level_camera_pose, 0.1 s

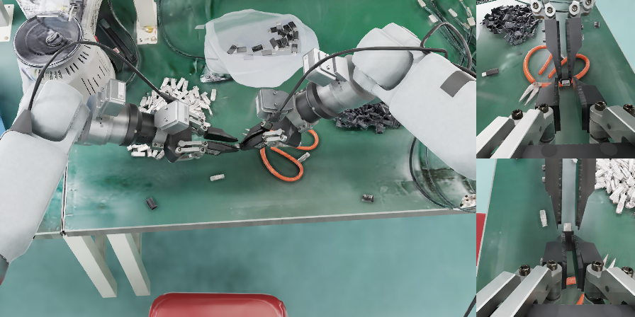R 13 1007 536, -64 77 -3, -5 -1 100, 10. L -10 1005 535, 89 45 5, 5 0 -100, 13. Camera 1068, 0 89 45, 100 0 0
R503752384436577497495499600010 L498751384589545505505500400013

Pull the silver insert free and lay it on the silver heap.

R503752384436577497495499600000 L498751384589545505505500400000
